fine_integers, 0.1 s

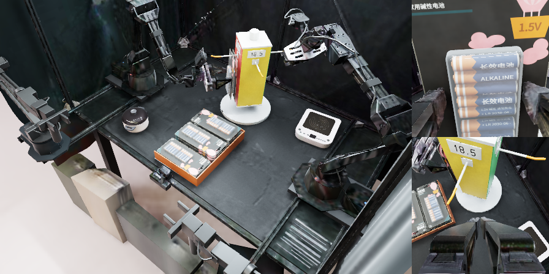R 131 -187 356, 23 55 -80, 92 -40 -1, 0. L 127 65 193, 75 -66 -1, -66 -75 -2, 54. Camera -758 -557 963, 53 44 -73, 64 -77 0
13115,-18698,35584,-22478,-14713,-7354,0,12696,6514,19281,18079,-7091,18090,5386

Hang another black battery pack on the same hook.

13117,-18706,35560,-22487,-14723,-7337,0,12507,6513,19209,18018,-7104,18122,5520
